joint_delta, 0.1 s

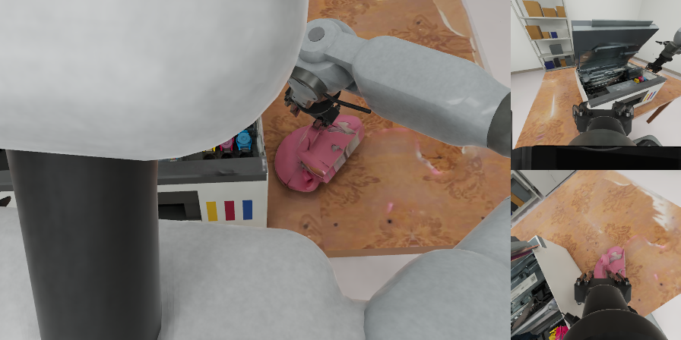R joints 11 49 -66 91 148 0 59, 562 -138 102, 35 6 -94, -44 -87 -22, 37. L joints 116 -69 -72 -136 -25 32 32, 299 325 233, 79 -24 -56, -28 -96 2, 89. Camera -119 -109 1028, 52 5 -85, 9 -100 0

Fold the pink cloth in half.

R494497500503500499495501
